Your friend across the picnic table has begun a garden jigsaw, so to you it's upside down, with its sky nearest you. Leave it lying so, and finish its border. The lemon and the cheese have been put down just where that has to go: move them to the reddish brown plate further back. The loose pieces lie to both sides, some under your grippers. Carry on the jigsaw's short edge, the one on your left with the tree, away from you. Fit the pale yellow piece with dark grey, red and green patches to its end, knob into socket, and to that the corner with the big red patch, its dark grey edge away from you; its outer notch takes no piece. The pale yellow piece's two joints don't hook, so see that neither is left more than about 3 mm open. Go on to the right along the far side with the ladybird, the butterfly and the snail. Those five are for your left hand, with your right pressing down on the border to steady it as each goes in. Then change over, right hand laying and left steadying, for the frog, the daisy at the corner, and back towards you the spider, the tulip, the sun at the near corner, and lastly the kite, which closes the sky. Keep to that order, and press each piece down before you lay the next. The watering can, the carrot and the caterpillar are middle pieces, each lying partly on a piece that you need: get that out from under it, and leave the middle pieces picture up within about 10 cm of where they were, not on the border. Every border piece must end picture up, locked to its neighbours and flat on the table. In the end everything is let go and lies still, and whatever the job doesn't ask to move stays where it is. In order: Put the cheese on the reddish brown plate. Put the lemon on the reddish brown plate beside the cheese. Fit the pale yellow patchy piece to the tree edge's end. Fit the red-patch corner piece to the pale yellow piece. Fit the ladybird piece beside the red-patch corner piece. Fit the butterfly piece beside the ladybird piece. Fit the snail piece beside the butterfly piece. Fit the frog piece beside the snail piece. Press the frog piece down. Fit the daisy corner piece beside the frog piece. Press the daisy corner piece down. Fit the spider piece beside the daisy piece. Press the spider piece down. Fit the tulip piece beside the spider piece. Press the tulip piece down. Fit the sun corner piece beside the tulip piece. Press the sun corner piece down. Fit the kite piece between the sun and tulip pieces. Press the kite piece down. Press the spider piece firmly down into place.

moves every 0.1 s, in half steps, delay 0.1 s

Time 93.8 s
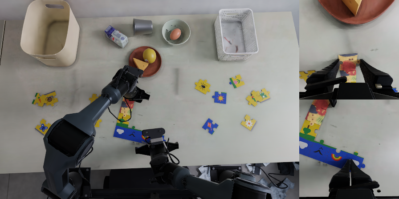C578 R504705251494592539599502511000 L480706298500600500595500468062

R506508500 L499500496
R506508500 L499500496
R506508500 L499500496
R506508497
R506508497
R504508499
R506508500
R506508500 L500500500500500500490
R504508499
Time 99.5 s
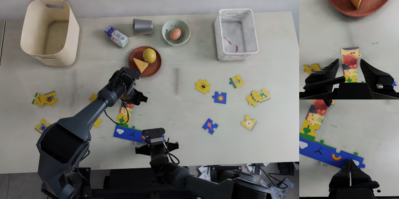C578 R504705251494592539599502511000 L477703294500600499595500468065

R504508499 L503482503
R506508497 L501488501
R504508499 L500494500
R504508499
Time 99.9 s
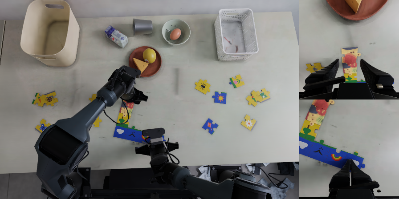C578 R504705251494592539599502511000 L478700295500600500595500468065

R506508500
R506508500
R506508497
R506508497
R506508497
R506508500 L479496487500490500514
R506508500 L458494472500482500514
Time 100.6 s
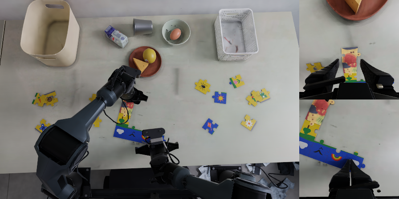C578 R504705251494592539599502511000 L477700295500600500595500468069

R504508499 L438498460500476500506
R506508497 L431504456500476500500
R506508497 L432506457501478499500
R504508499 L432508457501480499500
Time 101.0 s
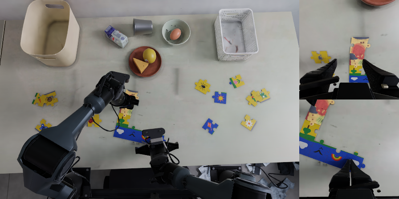C578 R504705251494592539599502511000 L467698288500600499598500479078

R506508500 L431506456501480499500
R506508500 L432506457501480499500
R504508499 L434508459500480500500
R506508497 L439508462500480500500
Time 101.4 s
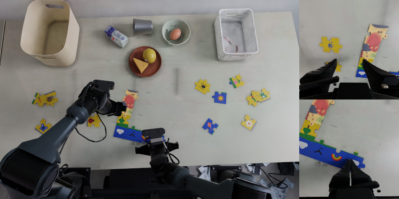C578 R504705251494592539599502511000 L455698280500600499599500489078

R506508497 L446508466501482499500
R504508499 L455508471503486500500
R506508500 L470506481503490500500
R506508500 L477508486500492500500
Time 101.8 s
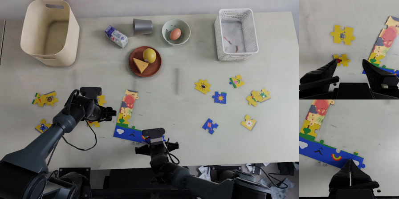C578 R504705251494592539599502511000 L447699275500600499600500498078

R504508499 L479510487500490500500
R506508497 L480512486500490500500
R506508497 L482512487500492500500
R506508500 L483512489500492500500
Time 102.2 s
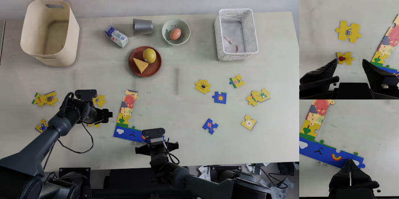C578 R504705251494592539599502511000 L443699273500600499600500502078

R506508500 L484510490501492501500
R504508499 L486510489501492501500
R506508497 L487510490500492500500
R506508497 L490508493
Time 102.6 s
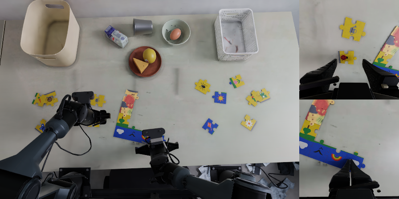C578 R504705251494592539599502511000 L441700271500600499600500505078

R504508499 L496508496
R506508500 L497506497
R506508500 L499506496
R506508497 L499506496
R506508497 L499506496
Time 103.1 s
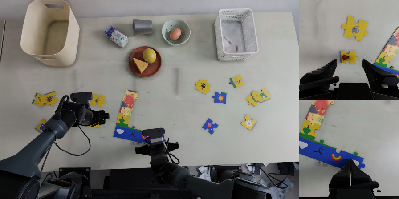C578 R504705251494592539599502511000 L440700271500600499600500507078

R504508499 L499504499
R506508500
R507508499
R504508499
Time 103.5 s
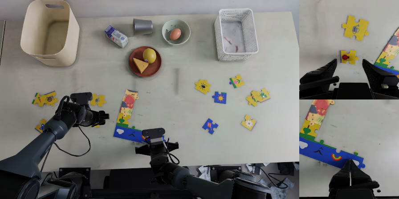C578 R504705251494592539599502511000 L440701271500600499600500507078

R504508499
R504508499
R506508497
R504508499 L500512500
R506508500 L499522501
R506508500 L497528500
R504508499 L497528500
R506508497 L500524500
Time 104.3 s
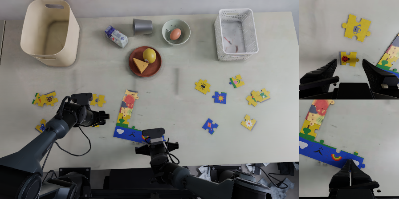C578 R504705251494592539599502511000 L440704271500600500600500508078

R504508499 L500520500497500503500
R504508499 L500516500
R506508497 L500514500
R504508499 L500510500
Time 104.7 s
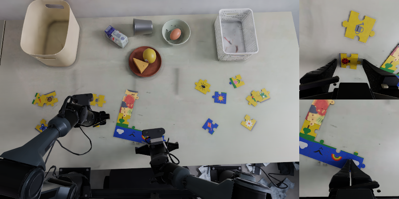C578 R504705251494592539599502511000 L440706271500600499600500509078

R506508500 L501508501
R506508500 L501508501
R506508497 L501508501
R506508497 L501508501500502500495
R506508497 L501508501500502500495
R506508500 L500508500500502500495
R506508500 L499508499499502501495
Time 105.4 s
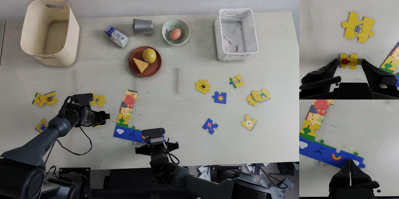C578 R504705251494592539599502511000 L440706271500600500600500509074

R506508500 L499508499499500501495
R506508497 L500506497499500501495
R506508497 L497506497497500500495
R506508497 L496506496497500500495
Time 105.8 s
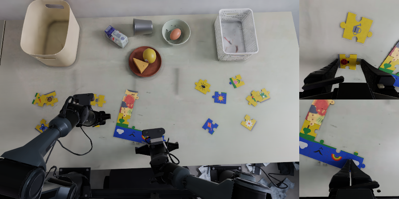C578 R504705251494592539599502511000 L441706271500600500600500508067

R506508500 L496508496497500500495
R506508500 L496506496497500503495
R504508499 L496506496499500501495
R506508497 L496506496497500500495
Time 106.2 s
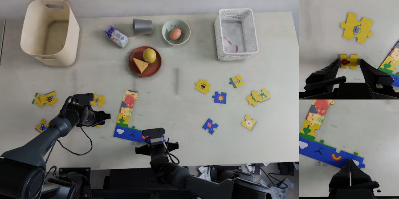C578 R504705251494592539599502511000 L441706271500600500600500508063

R506508497 L496506496497500500495
R506508500 L496506496499500501509
R506508500 L496506496
R506508497 L496494496
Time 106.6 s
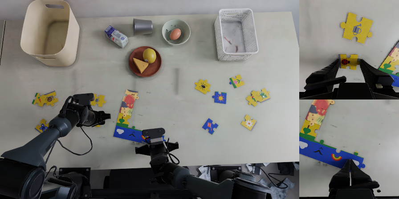C578 R504705251494592539599502511000 L441706271500600500600500508063

R506508497 L496480496500500500500
R504508499 L497468494
R506508500 L497456497
R506508500 L499462499
R504508499 L500472503
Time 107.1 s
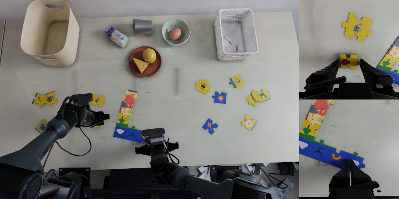C578 R504705251494592539599502511000 L440704270500600500600500508063

R506508497 L501480504
R506508497 L501484504
R504508499 L501484507
R506508500 L501488504
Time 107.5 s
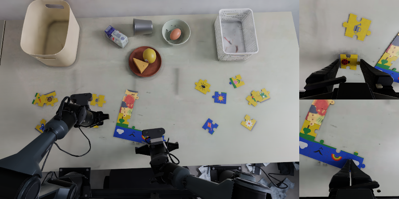C578 R504705251494592539599502511000 L440702270500600500600500508063

R506508500 L500492503
R504508499 L500496500
R506508497
R506508497
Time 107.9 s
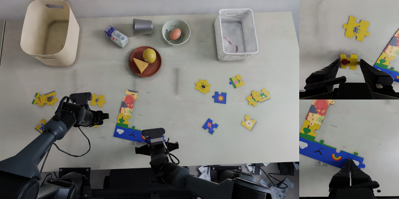C578 R504705251494592539599502511000 L440701271500600500600500509063

R506508500
R506508500
R506508497
R506508497 L511494506500518500500
R506508497 L521488510500534500500
R506508500 L534490517500546500500
R506508500 L547496519499550501500
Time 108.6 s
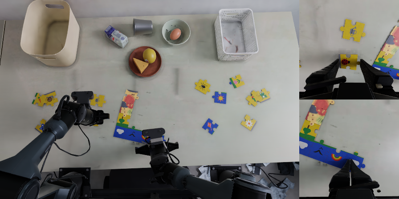C578 R504705251494592539599502511000 L441699272500600501600500499063

R504508499 L552502519499552501500
R506508497 L552504516497552500500
R506508497 L552506516497552500500
R504508499 L551506517497552503500
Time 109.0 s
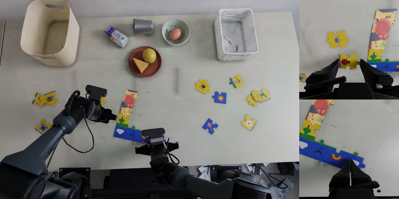C578 R504705251494592539599502511000 L449698277501600502595500470063

R506508500 L554506517497550503500
R507508499 L554506517496550501500
R504508499 L552506516497550500500
R506508497 L552508516497552500500
